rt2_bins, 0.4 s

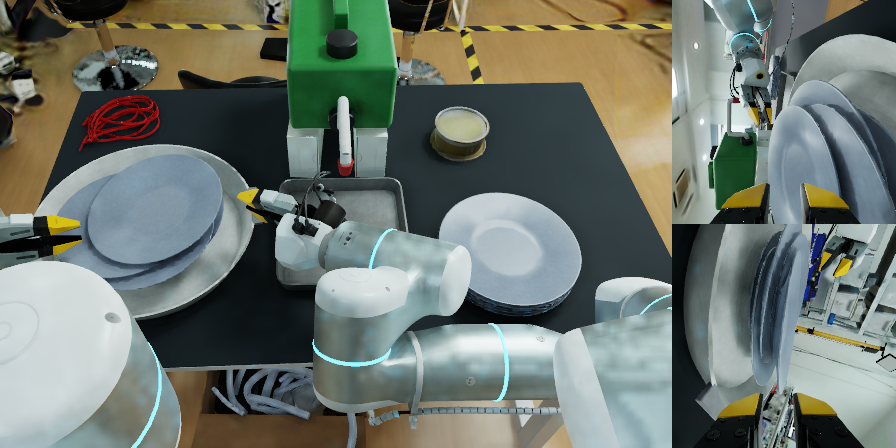R 701 166 111, 49 82 -28, -7 36 93, 24. L 636 445 116, 38 -90 -22, -14 18 -97, 23. Camera 57 38 845, 63 -2 -78, -2 -100 1

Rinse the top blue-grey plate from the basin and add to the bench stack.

0 129 134 128 128 128 128 211 129 134 128 128 128 128 212
